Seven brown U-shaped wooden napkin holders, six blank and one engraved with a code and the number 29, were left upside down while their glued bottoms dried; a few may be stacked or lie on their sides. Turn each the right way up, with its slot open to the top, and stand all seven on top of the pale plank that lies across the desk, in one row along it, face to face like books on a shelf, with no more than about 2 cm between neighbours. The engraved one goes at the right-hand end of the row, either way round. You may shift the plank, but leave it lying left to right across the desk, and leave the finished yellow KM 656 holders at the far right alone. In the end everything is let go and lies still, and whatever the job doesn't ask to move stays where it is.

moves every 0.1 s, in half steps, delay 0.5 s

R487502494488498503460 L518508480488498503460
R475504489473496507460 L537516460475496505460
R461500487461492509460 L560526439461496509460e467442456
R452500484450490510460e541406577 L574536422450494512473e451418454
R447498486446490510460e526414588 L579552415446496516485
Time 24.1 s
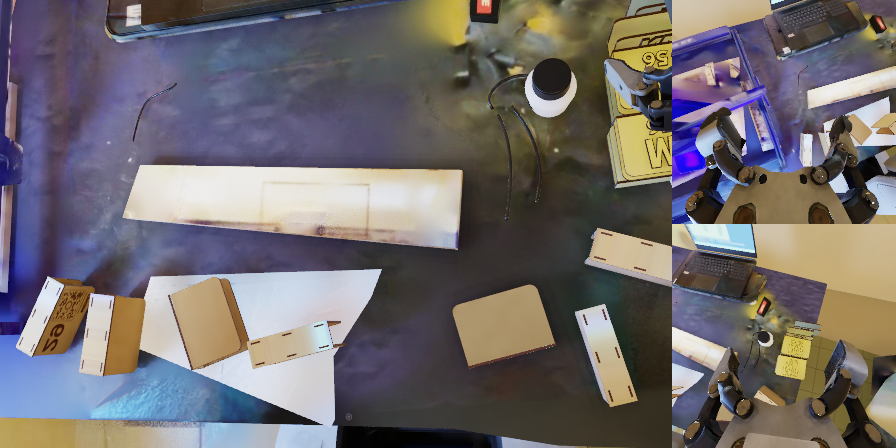C573 R532650312475556579596503529121e569652198 L338650283528560575594498466120e342654173

R457500485447492508460 L576558418446496514494
R447494486448492512470 L570572422444494513500e438382515
R441494487448490514484 L565582425444496513500
R454498484446492510494 L556596434444496511500
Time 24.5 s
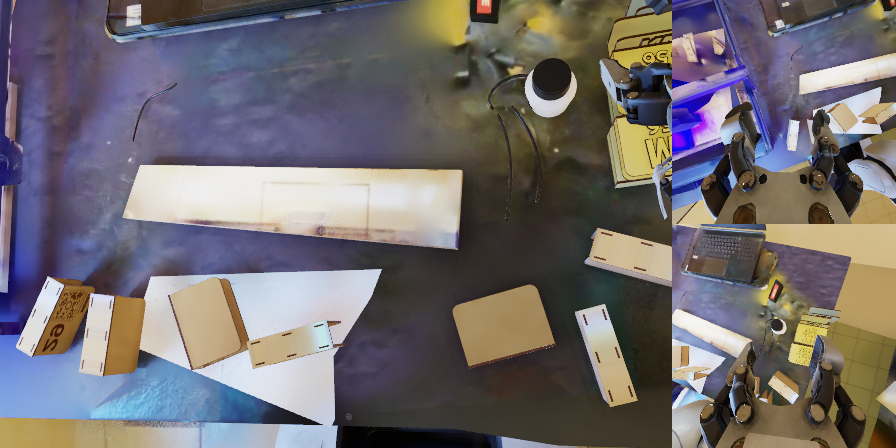C573 R524652309467571562594517531071e572646207 L347654274523576561596494472071e338647170

R454498484443492509500e484384571 L547604445444496511500
R455498487446492510500e472390567 L527604461448496512500e470382648
R459498489449494508500e460394566 L507600473452496512500e496382667
R474498495463496504500e462418550 L496576483469496508500
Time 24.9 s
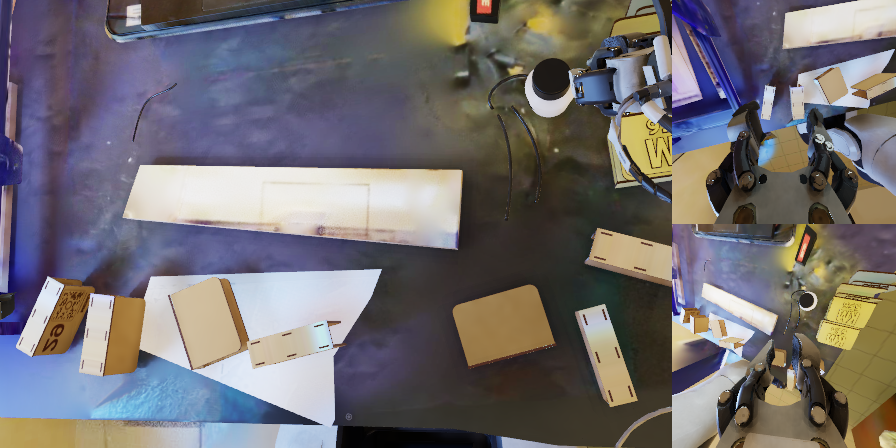C573 R512654304456586526589538527021e573631224 L361667259512595528598493481061e326626171

R488500501478498499500 L489550491485500506500
R496500502490500501500 L497524494494500503500
L498508496
hold
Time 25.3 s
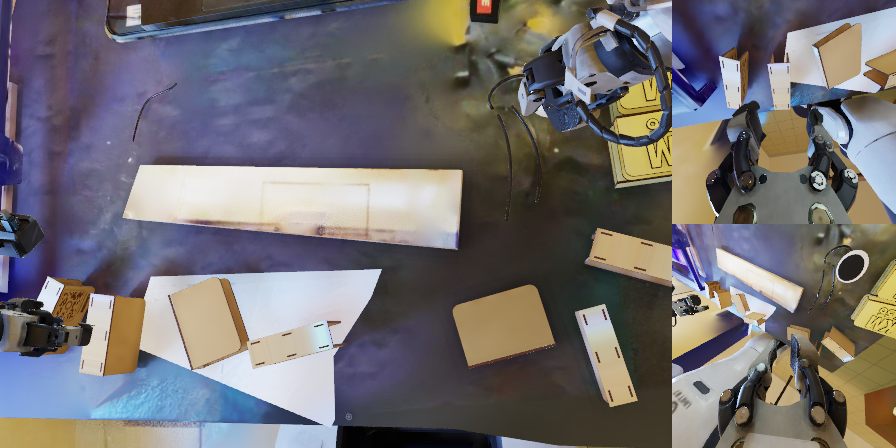C573 R501655299447584489582554515018e570612236 L371687250506600492599493487061e318606193

hold
hold
L500520500
L500540500
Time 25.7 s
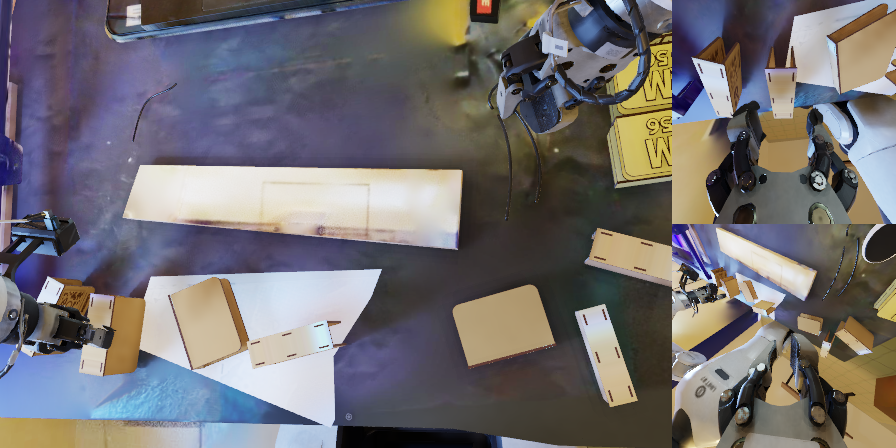C573 R498655299446580476581558508018e565602243 L370695249503598482599495489061e320597208

L499548494
Re496478500 L499550494
Re496474500 L499538494
L499528494
L500514498500500500460
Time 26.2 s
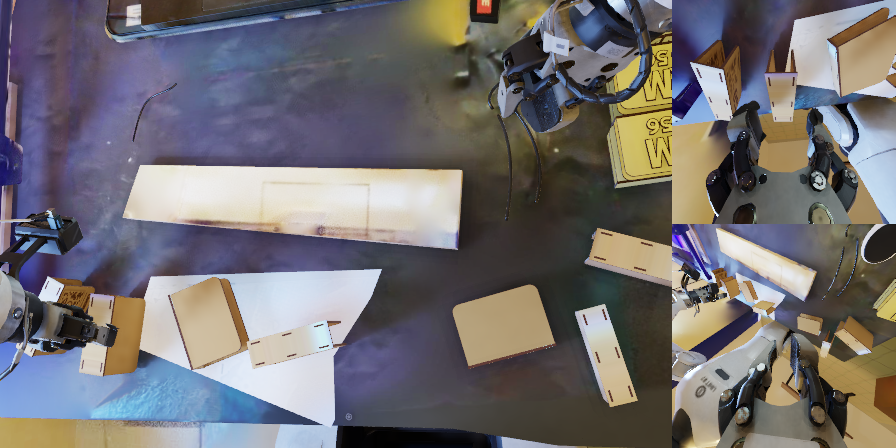C573 R498655299446580476581558508018e565602243 L370698249503598483599495489061e320597210

L500504498500500500460
L500500500500500500460
L500500500500500500463
L500500500500500500463
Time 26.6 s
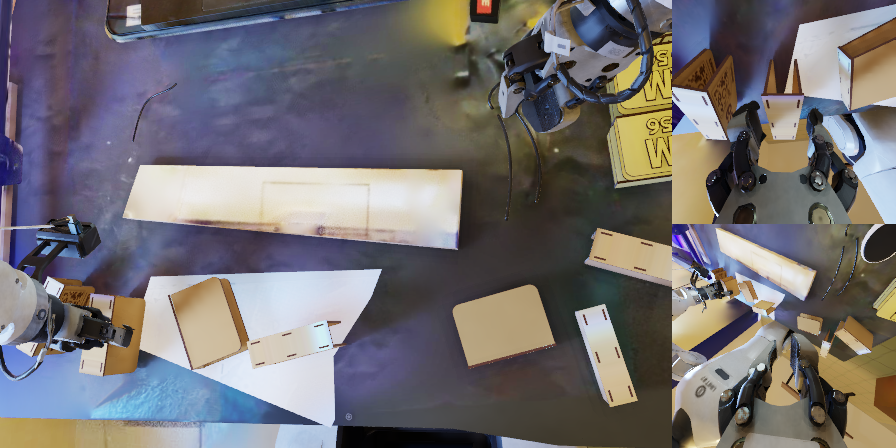C573 R499655299446580476581557508018e565600243 L370706249502598482599496489061e322597215

L500500500500500500463
R479502491501504508500 L502476504501500494490
R460506481502506518500 L503452508499500488490
R440512465503508529500 L518424534502496464490
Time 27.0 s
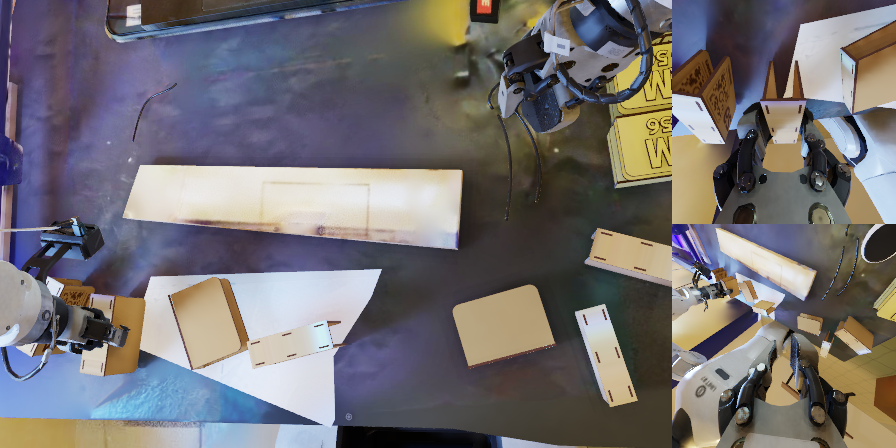C573 R499655299446580476581558508018e565599243 L370708248502598482599496489037e322597216

R422514459506512537500 L530406554505496442490
R417514452505512539500 L540406569507492438490
R419514450503512539500 L554414567505492438490
R417514450503510539500 L568426558505496438490
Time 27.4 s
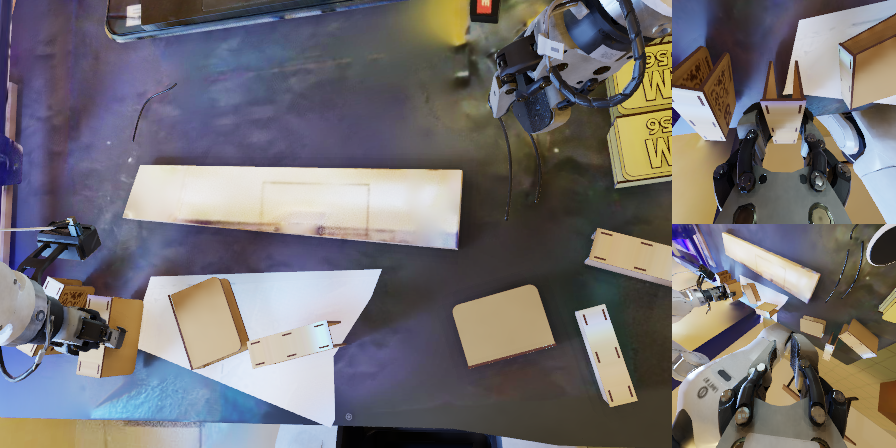C573 R495655298442578478579561507018e566600241 L370705248505598481599493489037e321598213

R417516450503510539500 L572436553503496440490
R417516450503512539500 L582446542501496440490
R420518448501512538500 L588452539501496440490
R420520446501512538500 L596456525499496439490
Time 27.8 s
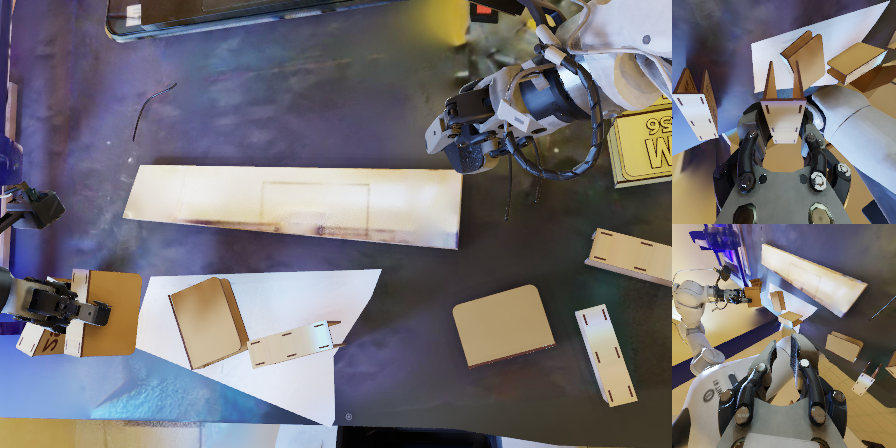C573 R480657291422561488561579504018e572607235 L379686257545588482588453491037e319600203

R420520448501512538500 L599460518499498439490
R424520449500508536500 L592464505501498444490
R429520453500506532500e474564517 L585470496500498450490
R448516464499506522500e479556510 L561476491498500464490e526514551
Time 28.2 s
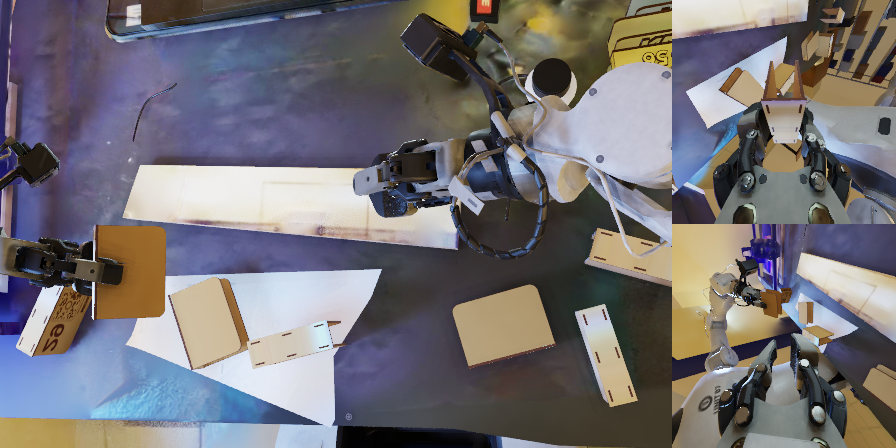C573 R462658283407536499536593505018e574615231 L396671267581557486557418492037e321598211

R463508473498504516500 L544484489499500476490e521506541
R481502488501502508500 L519494494499500488490
R493502495 L507500495
hold
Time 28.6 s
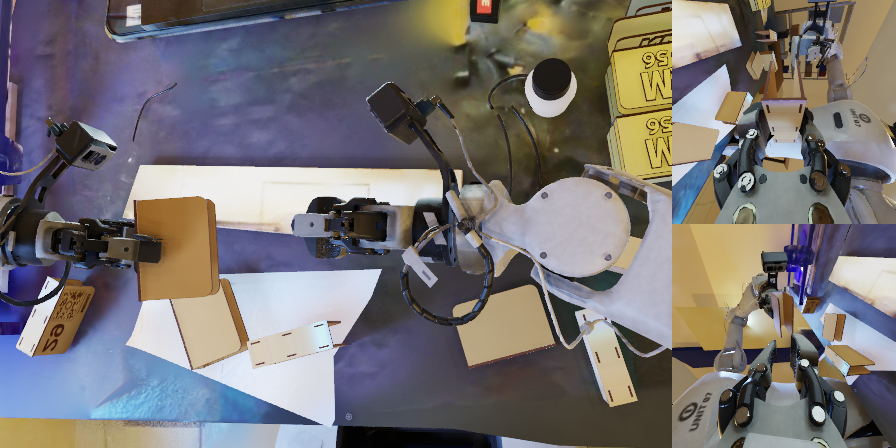C573 R447661275401509508509599507018e571623233 L416661271598517489516402491037e325600224

hold
hold
R478498499
R458496501
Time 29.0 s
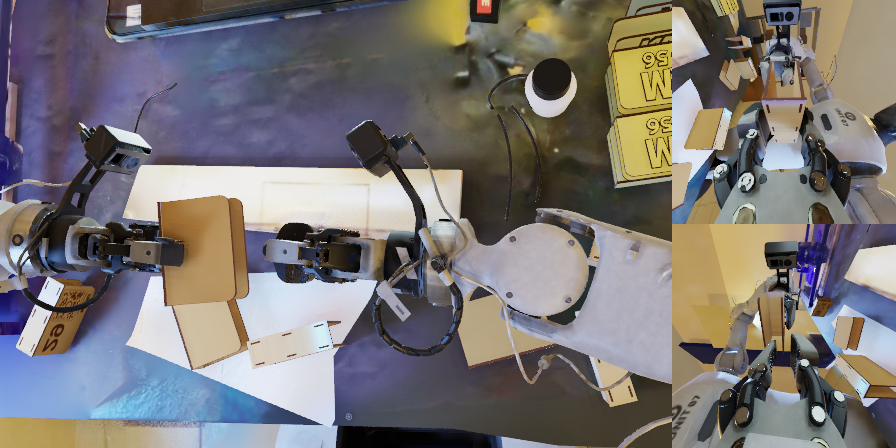C573 R440663271401499511500600507018e568630235 L423658270599501490500400492037e328602231

R452496496
R458500497
R470500496
R482500498
R492500499500500500482
